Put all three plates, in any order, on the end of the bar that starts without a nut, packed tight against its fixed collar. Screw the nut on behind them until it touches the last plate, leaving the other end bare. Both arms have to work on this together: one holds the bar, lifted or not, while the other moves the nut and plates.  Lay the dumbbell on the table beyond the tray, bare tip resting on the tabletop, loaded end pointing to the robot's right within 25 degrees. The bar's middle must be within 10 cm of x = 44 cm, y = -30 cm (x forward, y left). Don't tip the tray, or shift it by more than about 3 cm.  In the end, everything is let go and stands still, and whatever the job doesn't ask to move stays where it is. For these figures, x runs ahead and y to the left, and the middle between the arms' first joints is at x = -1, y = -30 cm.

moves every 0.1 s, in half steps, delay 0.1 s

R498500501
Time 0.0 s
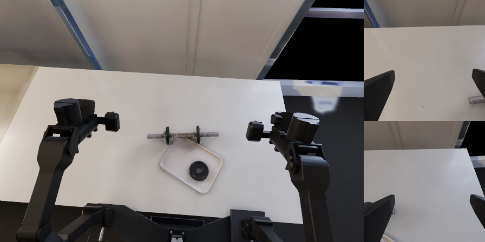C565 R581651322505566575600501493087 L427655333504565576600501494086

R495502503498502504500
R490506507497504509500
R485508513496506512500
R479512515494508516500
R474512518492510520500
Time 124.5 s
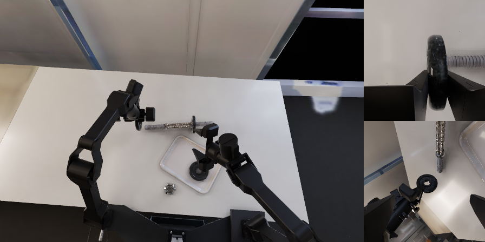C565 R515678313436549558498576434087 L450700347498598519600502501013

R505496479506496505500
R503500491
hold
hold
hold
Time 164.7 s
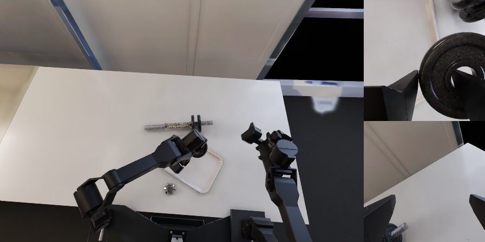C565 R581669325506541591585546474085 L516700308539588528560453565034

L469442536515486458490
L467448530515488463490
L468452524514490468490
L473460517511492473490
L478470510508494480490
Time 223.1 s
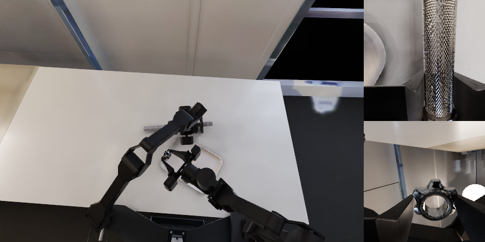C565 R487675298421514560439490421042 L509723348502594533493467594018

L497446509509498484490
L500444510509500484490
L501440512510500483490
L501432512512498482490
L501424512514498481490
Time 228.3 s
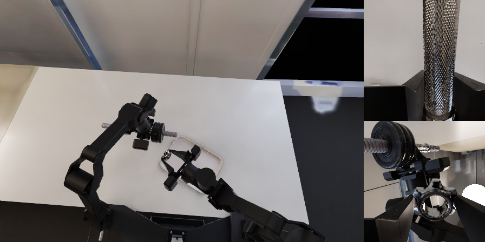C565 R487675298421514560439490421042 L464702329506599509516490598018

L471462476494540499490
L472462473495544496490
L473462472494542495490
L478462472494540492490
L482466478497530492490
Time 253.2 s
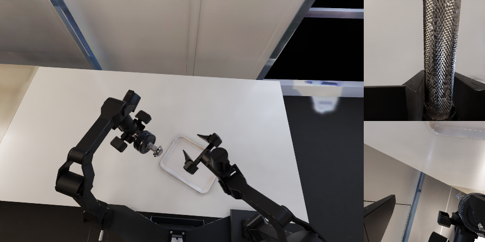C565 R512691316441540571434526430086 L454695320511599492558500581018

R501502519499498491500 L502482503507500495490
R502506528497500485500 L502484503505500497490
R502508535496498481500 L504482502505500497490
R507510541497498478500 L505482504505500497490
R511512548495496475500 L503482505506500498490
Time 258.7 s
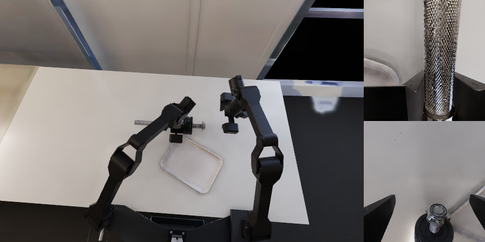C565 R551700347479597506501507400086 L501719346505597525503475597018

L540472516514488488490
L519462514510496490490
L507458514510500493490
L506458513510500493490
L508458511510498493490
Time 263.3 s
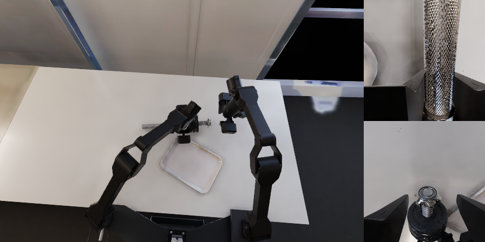C565 R548702348478597507502507400062 L507723350509593535494466594018

R475520503
R475518503
R477520502499500503500
R477520502
R477520502
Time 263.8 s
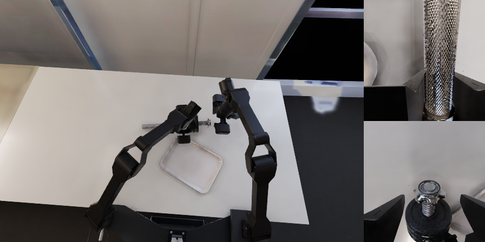C565 R542706348477597506503507400064 L507723350509593535494466594018

R474518501498498501500
R472520502
R476518504
R488524504
R498528501
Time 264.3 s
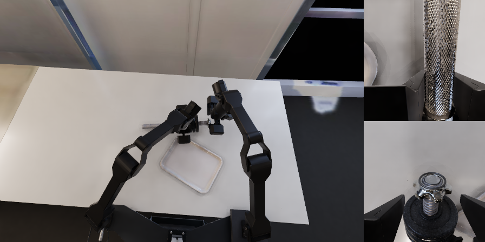C565 R536710349476597506504507400064 L507723350509593535494466594018

R504534502
R504534502
R503522501
R501508487500498500491
R500500478500498500491
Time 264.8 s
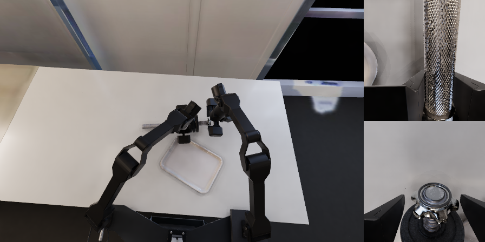C565 R537717349476597506503507400062 L507723350509593535494466594018

R503512486500500500495
R502524496
R503532501
R504534499
R504536499 L501496502
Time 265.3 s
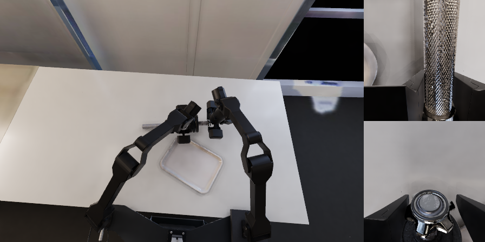C565 R537720348476597507503508400054 L507723350509593535494466594018

R504536499
R503530501
R500516510
R498504521
R498498528
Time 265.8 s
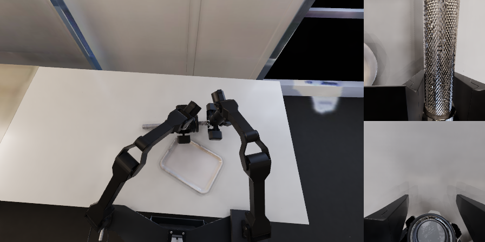C565 R538726349476597506503507400055 L507723350509593535494466594018

R500498522
R493462505
R487422495
R490440482
R496478476
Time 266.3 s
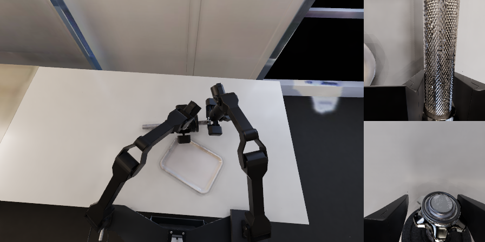C565 R536717351476597505504506400055 L507723350509593535493465594018

R501506470
R500508476
R502514492
R503526498
R503534501
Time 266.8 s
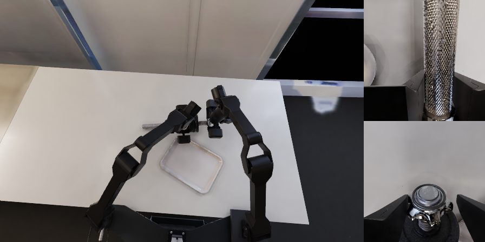C565 R537718348476597508503509400055 L507723350509593535494465594018

R503536501
R504534499
R504534499
R502530499
R500516510
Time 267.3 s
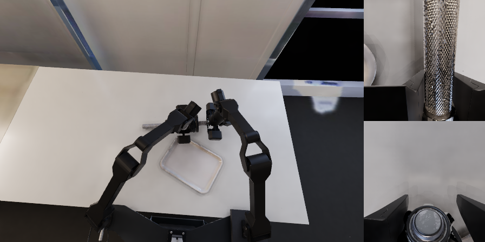C565 R537725348476597506503508400055 L507723350509593535494465594018

R499504523
R497496531
R499500520
R492462503
R488424494
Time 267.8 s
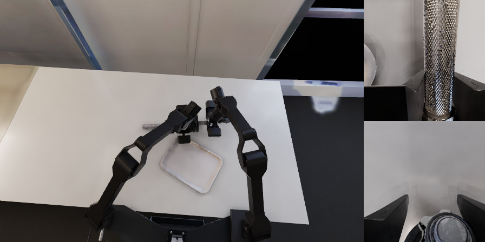C565 R537725352476597505504506400055 L507723350509593535494465594018

R490440485
R496478476
R503508469
R501506477
R502514492
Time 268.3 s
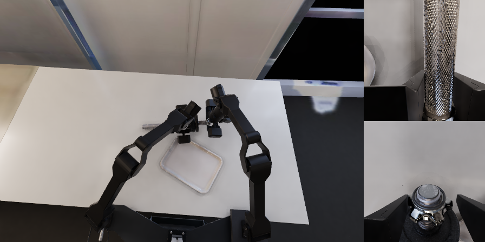C565 R536716348476597507504508400055 L507723350509593535493465594018

R503526498
R503534498
R502536499
R503536501
R504534499
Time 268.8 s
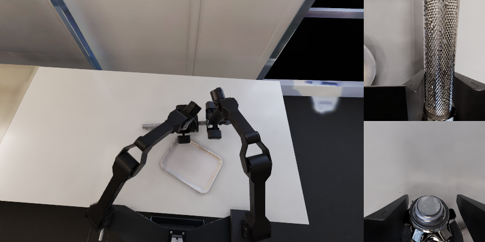C565 R536722348476597507503508400055 L507723350509593535494465594018

R504530499
R500516510
R498506521
R496498529
R500498522
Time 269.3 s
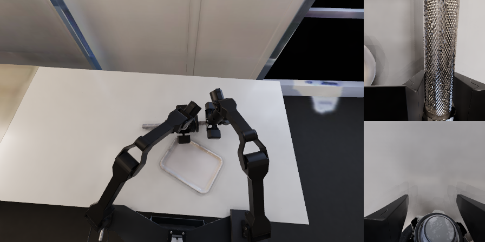C565 R536726351476597506503507400055 L507723350509593535494465594018

R493462505
R488422494
R490440482
R496480476
R499508471
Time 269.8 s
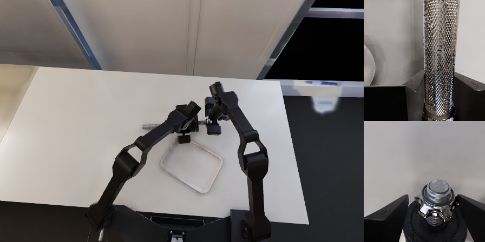C565 R535716350476597506504507400055 L507723350509593535493465593018

R501506477
R500514490
R501526497
R502534499
R504534499
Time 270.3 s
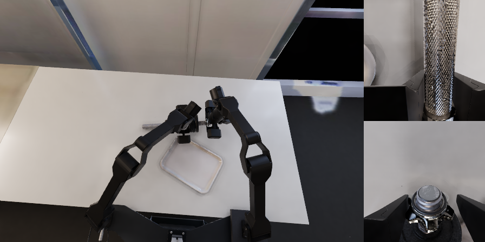C565 R535719348476597508504509400055 L507723350509593535494465594018

R504536499
R504534502
R503530498
R501516512
R499504523
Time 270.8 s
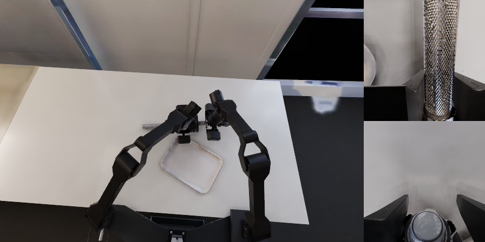C565 R536726348476597506503507400055 L507723350509593535494465594018

R498498528
R499500520
R493462505
R487424492
R490438485
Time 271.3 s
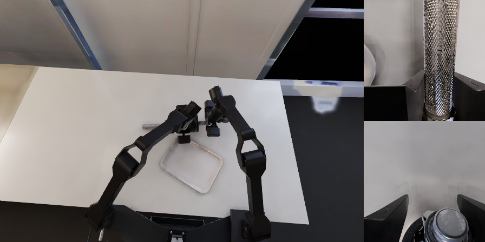C565 R535722351476597505504506400056 L507723350509593535493465594018

R496478476
R501508470
R498506477
R500512493
R503526498
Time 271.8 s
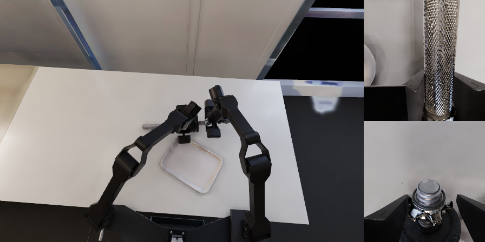C565 R534717348476597507504509400055 L507723350509593535494465594018

R503534498
R503538498
R503534501
R503534501
R504530499
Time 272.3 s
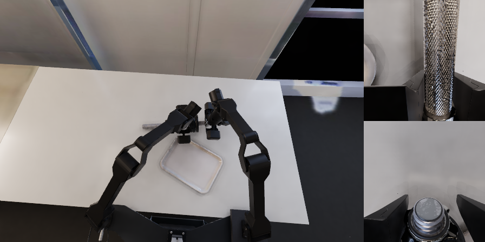C565 R535724348476597507503508400055 L507723350509593535494465594018

R501516512
R499504523
R499498530
R498498521
R493462505
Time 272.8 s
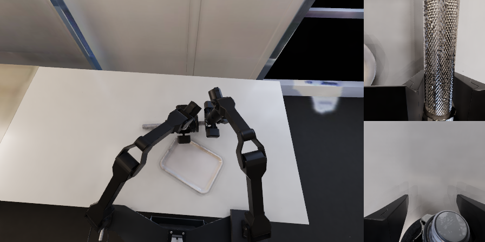C565 R535726352476597506503507400055 L507723350509593535494465594018

R487422492
R490440482
R497478478
R501506473
R500506476
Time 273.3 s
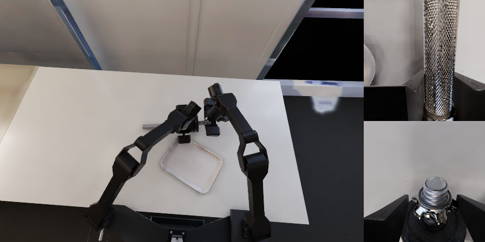C565 R534717349476597506504507400055 L507723350509593535493465594018

R500514490
R502526499
R503532501
R503536498
R504534499
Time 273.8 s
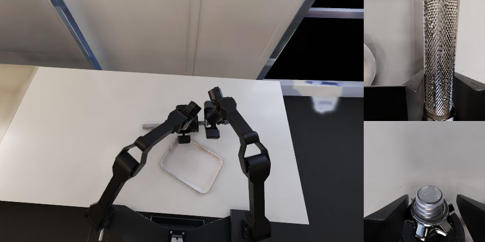C565 R534720348476597508503509400055 L507723350509593535494465594018

R504534499
R503530501
R500516510
R499504523
R496496529
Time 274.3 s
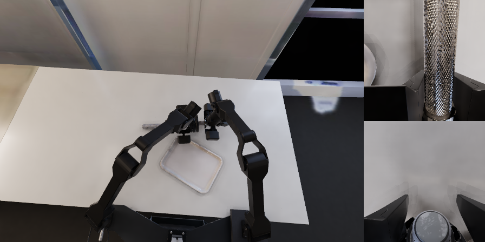C565 R535727349476597506503507400055 L508723350509593535494465594018

R499500520
R492462503
R488422494
R490440485
R494480477
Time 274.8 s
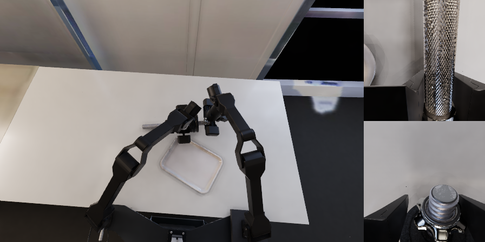C565 R533718351476597505504506400056 L507723350509593535493465594018

R502506472
R503508476
R502512492
R503526498
R503534501
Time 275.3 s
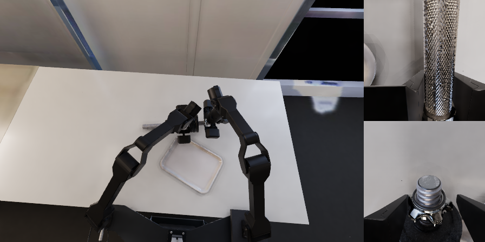C565 R533717348476597508504509400055 L508723350509593535494465594018

R504536499
R504534499
R504534499
R503530501
R500516510
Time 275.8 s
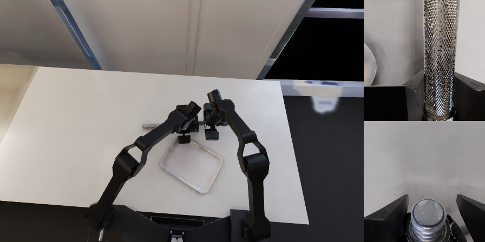C565 R534725348476597507503508400055 L508723350509593535494465594018

R499504523
R498498528
R498500518
R492462503
R487424495
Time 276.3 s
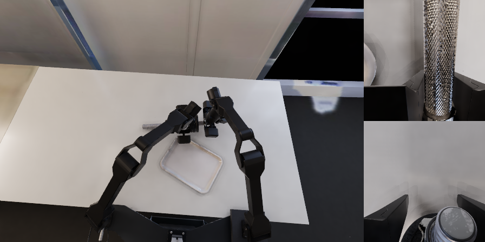C565 R534726352476597505504506400055 L508723350509593535494465594018

R491440484
R497478478
R501506470
R500508476
R500512490
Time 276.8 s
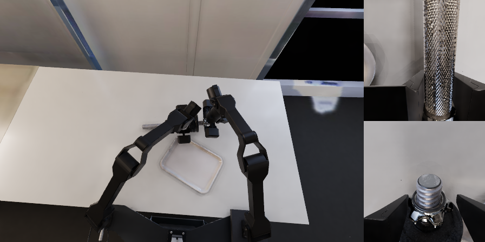C565 R532717348476597507504508400055 L507723350509593535493465594018

R501526497
R502534499
R504536499
R504536499
R506534501
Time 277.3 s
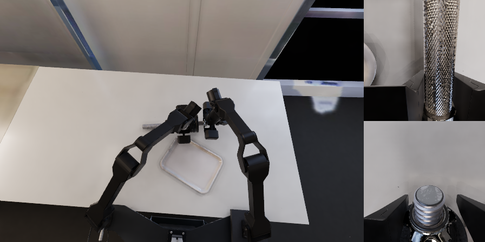C565 R533722348476597507503508400055 L508723350509593535494465594018

R504530499
R501516512
R498504521
R498498528
R498498521
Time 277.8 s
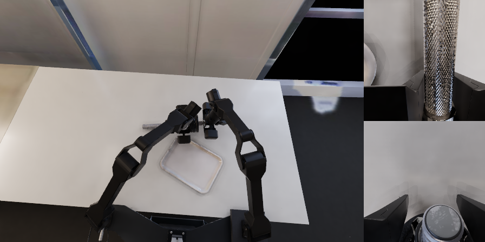C565 R533727351476597506503507400055 L508723350509593535494465594018

R493460505
R488422494
R490438492
R497476495
R502504492
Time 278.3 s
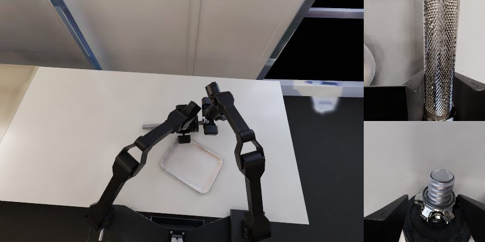C565 R531717351476597506504507400056 L507723350509593535493465594018

R502504492
R499502491
R499502491
R501502494
hold
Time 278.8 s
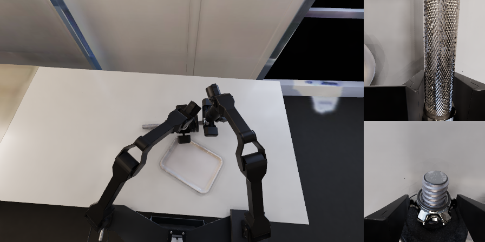C565 R531717349476597506504507400055 L507723350509593535493465594018

hold
hold
R495502493500498510500
R495502489498496518500
R495502486497496524500
R494500487499496523500
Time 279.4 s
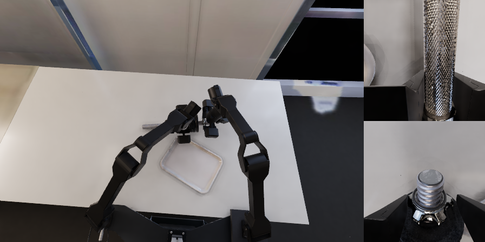C565 R531717348468595505504507400055 L507723350509593535493465594018

R497510492499498513500
R501524497
R500532500
R502534499
R503534498
